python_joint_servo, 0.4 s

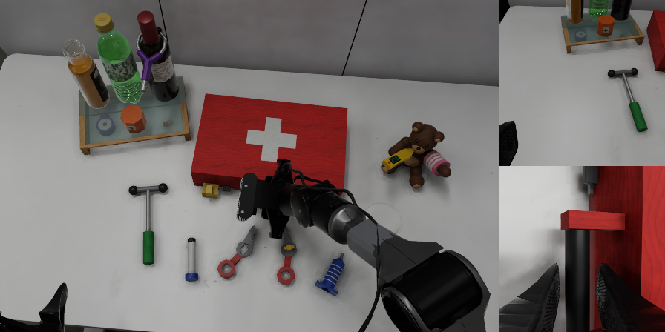R joints 35 116 -67 12 17 -69, 363 -16 43, 33 37 -87, 94 -2 35, 25. L joints -3 0 -27 2 62 -4, 110 308 239, 83 1 -56, 3 -100 4, 100. Camera 4 -22 954, 42 4 -91, 10 -99 0
right.servo_j([0.619, 2.031, -1.167, 0.217, 0.291, -1.197])
right.gripper.move(0.025)
left.servo_j([-0.058, -0.001, -0.468, 0.042, 1.087, -0.077])
left.gripper.move(0.100)

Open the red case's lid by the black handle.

right.gripper.move(0.013)
